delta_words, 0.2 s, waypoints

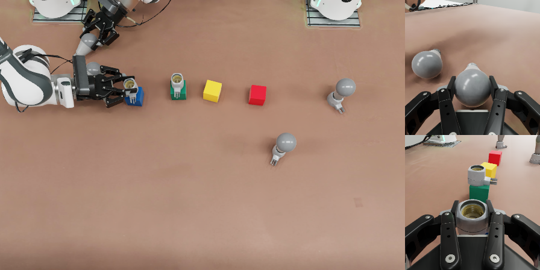R -218 949 483, 93 29 23, 24 0 -97, 42. L -396 1004 674, -67 35 -66, -71 -1 71, 59. Camera 1042, 1 95 31, 100 -1 0

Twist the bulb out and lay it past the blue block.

R up 1 tipaway 0 close 40 L left 4 up 5 away 1 tipnear 1 tipleft 1 close 40
